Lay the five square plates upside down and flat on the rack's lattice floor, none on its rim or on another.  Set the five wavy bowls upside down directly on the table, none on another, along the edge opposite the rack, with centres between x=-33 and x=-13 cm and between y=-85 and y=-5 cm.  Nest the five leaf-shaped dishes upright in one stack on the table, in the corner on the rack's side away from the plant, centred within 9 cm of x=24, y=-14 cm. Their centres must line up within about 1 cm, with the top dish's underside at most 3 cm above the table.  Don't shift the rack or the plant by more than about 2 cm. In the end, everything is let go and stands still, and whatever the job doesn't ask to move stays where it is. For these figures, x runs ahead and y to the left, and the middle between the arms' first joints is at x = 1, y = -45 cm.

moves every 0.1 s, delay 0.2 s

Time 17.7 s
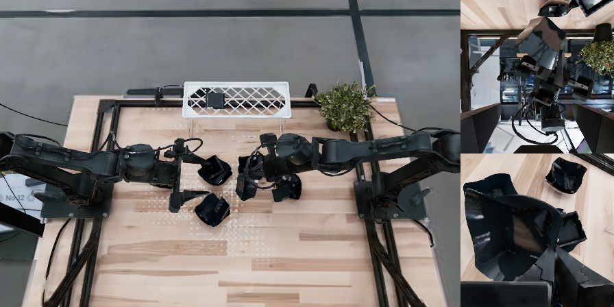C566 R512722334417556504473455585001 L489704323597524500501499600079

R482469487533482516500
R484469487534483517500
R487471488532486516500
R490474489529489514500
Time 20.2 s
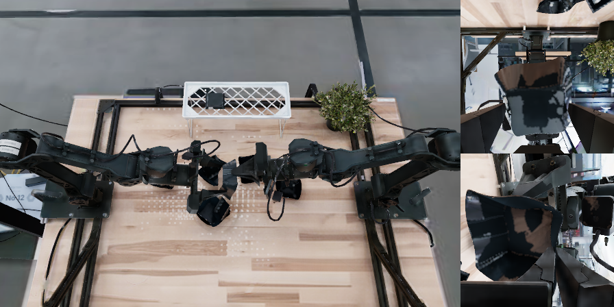C566 R501700326402520498480403513001 L500708323597523500500499600069

L500501501500500501487
hold
hold
hold
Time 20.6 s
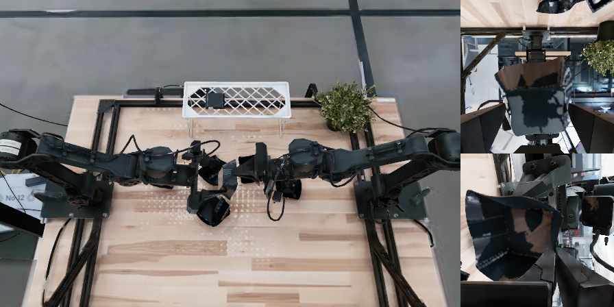C566 R501700326402520498480403513001 L500708323597524500500499600069

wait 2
R500500499500500500522
R500500499500500500522
R500500500500500500517
hold
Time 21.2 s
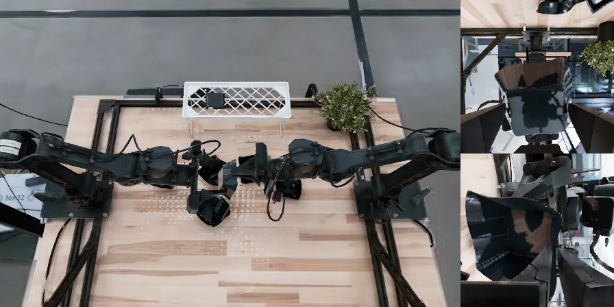C566 R501700325402520497480403513020 L500708323597524500500499600069

hold
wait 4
R507499500 L494498500
R514497501 L488497499
R518501502499501497500 L489501494500501503490
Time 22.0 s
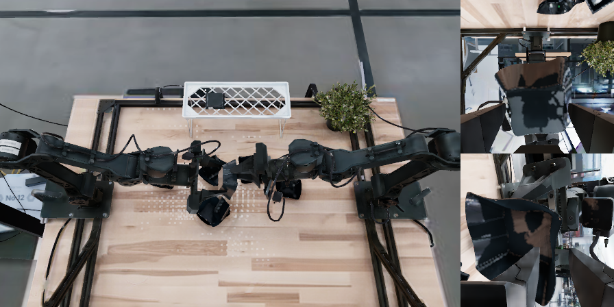C566 R502700325402520498480403513022 L499707323597524500500499600069

R520505503499502494500 L493504490499502507490
R510519507497506487500 L505512481498504513490
R500530510495509481500 L516519474498506518490
R495543514494513473500 L520529462499508525490
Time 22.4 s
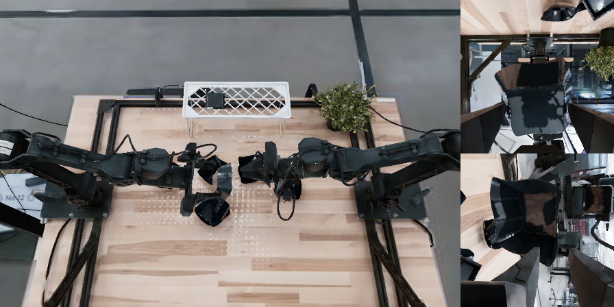C566 R508703327404528500472405515022 L497709319595533497503500600069

R495550516495515468500 L520536455500509530490
R502552518497517465500 L513542450501510533490
R509550518499518465500 L506543449502509534490
R518544518502518466500 L495542449504508535490
